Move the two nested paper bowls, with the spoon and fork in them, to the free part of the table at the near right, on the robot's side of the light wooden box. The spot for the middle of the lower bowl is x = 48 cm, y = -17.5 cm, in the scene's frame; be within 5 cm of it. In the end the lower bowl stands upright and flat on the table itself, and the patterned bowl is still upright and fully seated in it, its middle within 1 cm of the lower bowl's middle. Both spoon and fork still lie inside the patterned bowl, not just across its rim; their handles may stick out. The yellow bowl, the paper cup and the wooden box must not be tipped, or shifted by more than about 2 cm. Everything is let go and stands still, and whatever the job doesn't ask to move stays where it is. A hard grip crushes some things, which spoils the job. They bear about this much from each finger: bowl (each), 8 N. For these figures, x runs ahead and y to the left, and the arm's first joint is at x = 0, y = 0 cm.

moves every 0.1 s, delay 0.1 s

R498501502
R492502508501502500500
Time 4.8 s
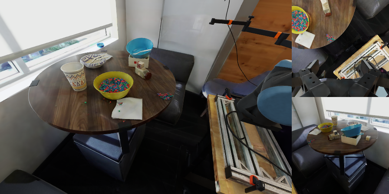C542 R552487365498600501589501546085

R482505516502505501500
R471508524504508502500
R462512531505511503500
R453516537506513503500
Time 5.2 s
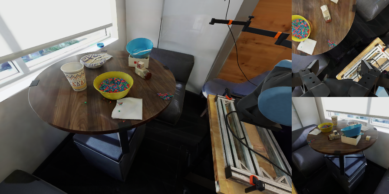C542 R544489371497600505592501540085

R445520542506515504500
R438525544507516506500
R432530545508518507500
R427536544508520509500
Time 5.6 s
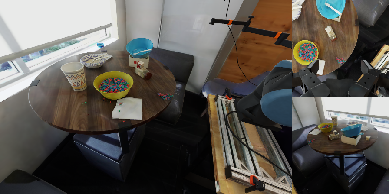C542 R524496387492599514598504522085

R423543542507521510500
R422548538506521512500
R422552533506522512500
R423556528505522514500
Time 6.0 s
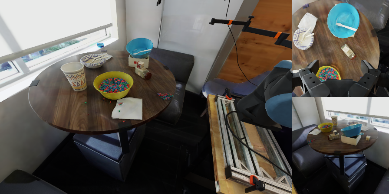C542 R497511403485595527599517496085

R426560523505522515500
R429563518504521516500
R434565511503521516500
R440565506502520517500
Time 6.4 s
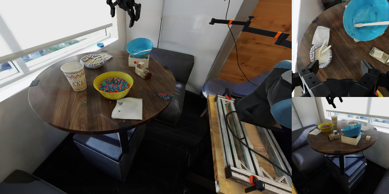C542 R470532412476589538589536472085

R447565501501519517500
R453563497500518517500
R460560493499516516500
R467556491499514515500
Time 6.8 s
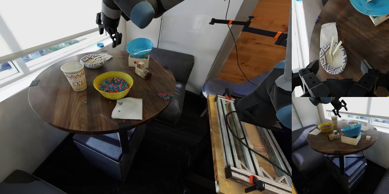C542 R453551413468583546572553455085

R474550490499512514500
R480543490499510512500
R485535490499508510500
R490527492499506507500
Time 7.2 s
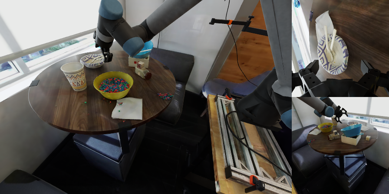C542 R442571410460576552551565444085

R494518494499504504500
R498509497
R500504498
R500503499
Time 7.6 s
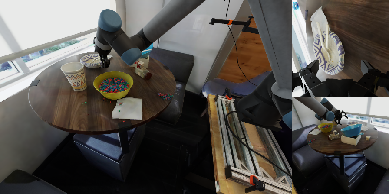C542 R440576409459574553545567441085

R500503499
R501503498
R501502499
R501502499
hold
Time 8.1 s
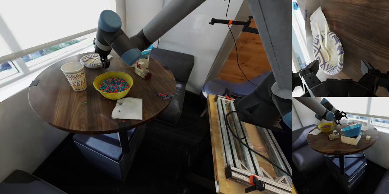C542 R440576408459574553545567441085

hold
R497505500500500500460
R493510501500500500460
R490513503500500500460
R491513505500500500468
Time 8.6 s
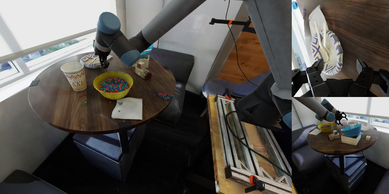C542 R438579409459574553546567441060

R492512507500500500484
R492512508500500500493
R492512510
R492512510
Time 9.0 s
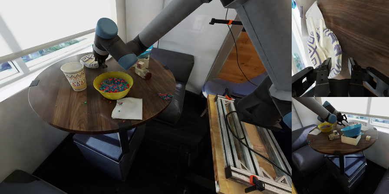C542 R436583410459575553546567441036

R496507508
R496506508
R495507509
R494508510500500500486
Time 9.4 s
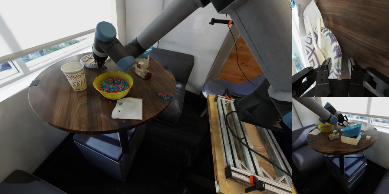C542 R434587413459575553546567441036

R495506509500500500486
R496504508500500500488
R497504507
R498502505
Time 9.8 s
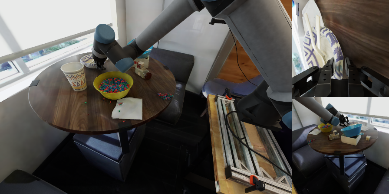C542 R432589415459575553546567441022

R500501504
R500500503500500500494
R500500503500500500494
R500500503500500500494
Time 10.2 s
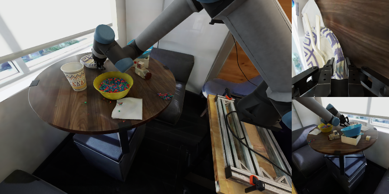C542 R431589415459575553546567441019

R500500503
R499497503
R498493503
R498486503
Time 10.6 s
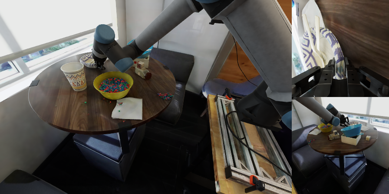C542 R431589416459575553546566441016

R497480504
R497471503
R498465503
R507455501
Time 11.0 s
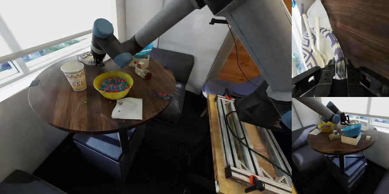C542 R431583417460575552546566441016

R515449501
R513463500
R506481500
R500496500
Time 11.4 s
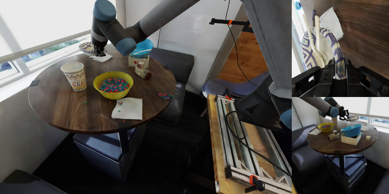C542 R434570417459575552546566441016

R500496500
R500496500
R500496500
R500497500
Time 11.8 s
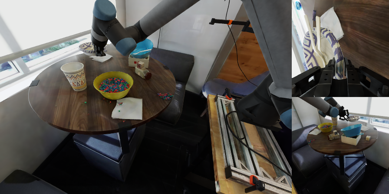C542 R434570417459575552546566441016

hold
hold
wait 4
R504498501
R514493505
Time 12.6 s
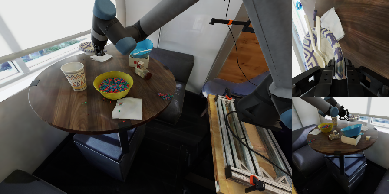C542 R434569417459575553546567441016

R530485511500501500500
R546477516500502500500
R562471517500503500500
R575468516500503500500
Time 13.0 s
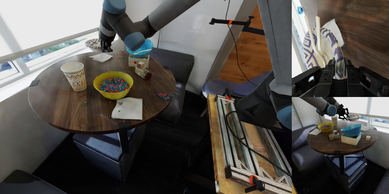C542 R443565420460575553545566441016

R586468512500503500500
R594470507500504500500
R599475499500504500500
R602480492500504500500
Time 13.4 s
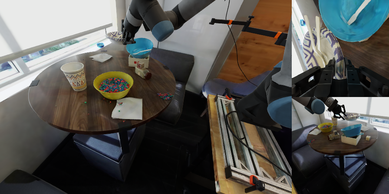C542 R478552424463575555543566438016

R600486484500503500500
R596492478500503501500
R588499473500503501500
R578503471501503501500
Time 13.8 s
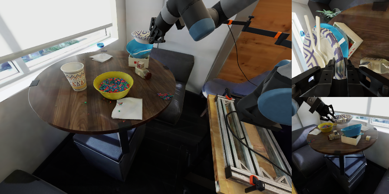C542 R514548417465575556540566436016

R566507470501503500500
R553508473
R539508479
R523505487500501500500
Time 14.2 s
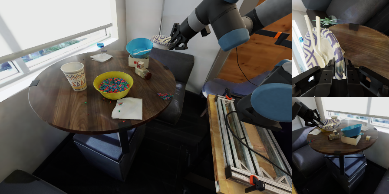C542 R537550406466575558538567436016

R510503495
R502501499
hold
hold
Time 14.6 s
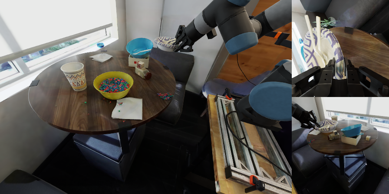C542 R541551404467574558537567435016

hold
R499504501
R497511503
R496522505
R495532506
R495540506
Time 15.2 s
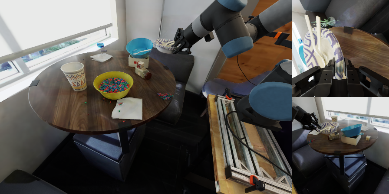C542 R540554405467574558537567435016

R496546505
R498549502
R500550499
R503547496
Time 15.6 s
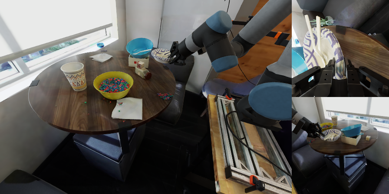C542 R539569407467574558537567436016

R505542494
R506535492
R505527493
R504518495
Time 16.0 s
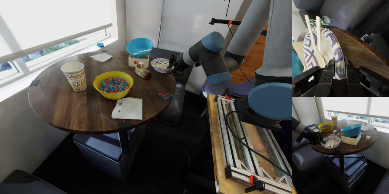C542 R540585405467574558537567436016

R502509497
R501503499
hold
hold
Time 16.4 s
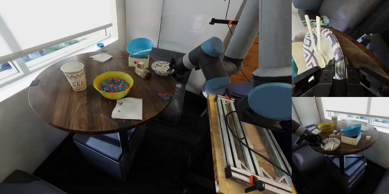C542 R541588404467574558537567435016

hold
R500501500501500500510
R500501500501500500510
R500501499500500500509
R500499498
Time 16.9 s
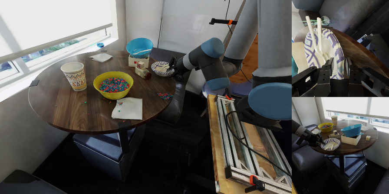C542 R541589404467574559537567436026

R502494495500500500510
R505490493501500500510
R507484489501500500509
R508480486
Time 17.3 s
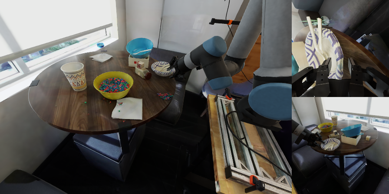C542 R542586402467574558537567436036

R507469487500500501540
R505461490500500501540
R502454495500500501540
R502454497501500500534
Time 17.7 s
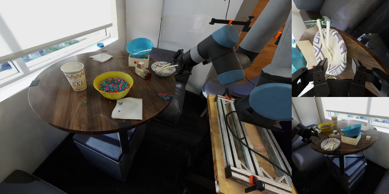C542 R545576398467575558537567435057

R501470499501500500521
R500486500501500500508
R498498501
R498498501
